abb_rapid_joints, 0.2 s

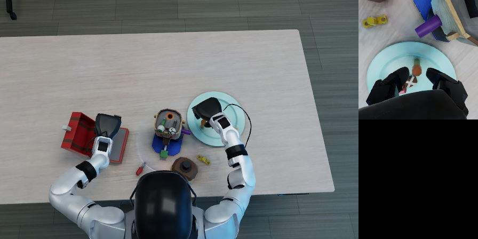R joints -51 -42 28 31 -44 -15 16, 373 -132 98, -3 4 -100, 71 70 1, 27, tips -9 64 130, -10 98 129, -47 40 57. L joints -51 61 -69 -1 31 38 14, 346 214 94, 23 24 -94, 90 -42 12, 18, tips 2 71 122, 2 97 127, 45 46 56. Camera 28 -32 1064, 34 -1 -94, -1 -100 1
T_ROB_R: MoveAbsJ [-51.5,-41.6,28.0,30.8,-44.1,-15.0,16.1], vmax, fine, tool0;
T_ROB_R: g_MoveTo 27.3;
T_ROB_R: Set_thumb [-9.4,64.5,130.1];
T_ROB_R: Set_index [-10.3,98.2,128.7];
T_ROB_R: Set_middle [-47.2,40.4,57.1];
T_ROB_L: MoveAbsJ [-50.8,61.4,-68.8,-1.1,30.5,38.1,13.9], vmax, fine, tool0;
T_ROB_L: g_MoveTo 17.7;
T_ROB_L: Set_thumb [2.0,71.1,121.7];
T_ROB_L: Set_index [1.7,96.9,127.4];
T_ROB_L: Set_middle [45.0,46.3,56.4];

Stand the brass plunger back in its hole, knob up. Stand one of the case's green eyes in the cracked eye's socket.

T_ROB_R: MoveAbsJ [-53.4,-41.6,29.9,32.0,-46.2,-15.8,16.7], vmax, fine, tool0;
T_ROB_R: g_MoveTo 33.7;
T_ROB_R: Set_thumb [-9.2,65.4,130.0];
T_ROB_R: Set_index [-10.2,97.9,128.7];
T_ROB_L: MoveAbsJ [-51.2,60.5,-66.2,5.0,25.3,36.8,12.0], vmax, fine, tool0;
T_ROB_L: g_MoveTo 14.2;
T_ROB_L: Set_thumb [2.0,70.9,121.8];
